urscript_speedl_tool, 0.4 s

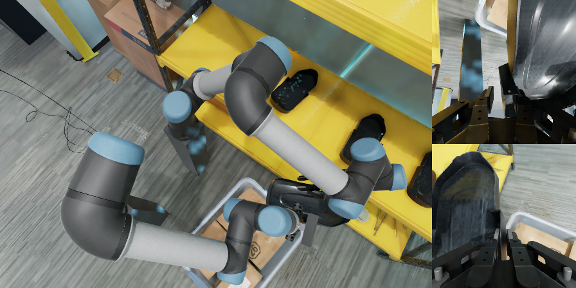R 296 867 -7, 52 86 -1, -30 17 -94, 9. L 325 865 130, -70 72 4, -21 -15 -97, 28. Camera 1082, 0 95 31, 100 0 0

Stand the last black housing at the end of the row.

speedl(in_tool([0.000, -0.001, 0.000, 0.00, 0.00, 0.00]), a=5) # right
rq_move(255) # right
speedl(in_tool([0.002, -0.001, 0.002, 0.00, 0.00, 0.00]), a=5) # left
rq_move(255) # left
